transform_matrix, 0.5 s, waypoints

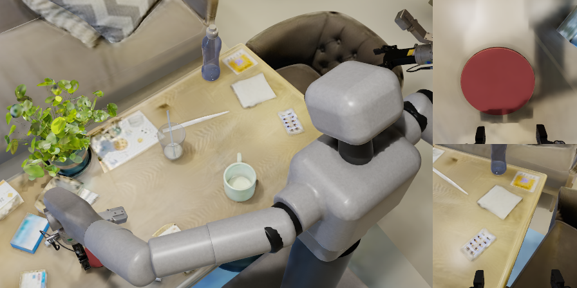R 260 -433 317, 76 31 -57, 39 -92 1, 70. L 406 553 52, -1 1 -100, -98 19 1, 56. Camera -311 648 1521, 44 -36 -83, -64 -77 0
right matrix: 0.520 0.389 0.760 0.260 0.230 -0.921 0.314 -0.433 0.823 0.011 -0.569 0.317; gripper: 0.070
left matrix: -0.186 -0.982 -0.008 0.406 -0.982 0.186 0.015 0.553 -0.013 0.011 -1.000 0.052; gripper: 0.056

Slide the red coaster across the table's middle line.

left matrix: -0.100 -0.995 0.010 0.417 -0.993 0.100 0.069 0.567 -0.070 -0.003 -0.998 0.042; gripper: 0.057
